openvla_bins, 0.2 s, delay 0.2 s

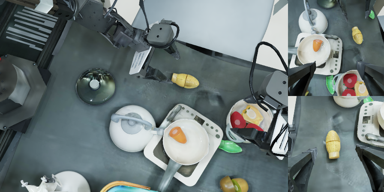R 76 -72 763, 77 45 45, -34 89 -31, 67. L 207 41 606, -57 -5 82, 48 -82 29, 68. Camera 783, 1 -32 -95

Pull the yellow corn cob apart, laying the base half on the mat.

139 134 146 135 117 124 218 128 127 128 128 128 127 229
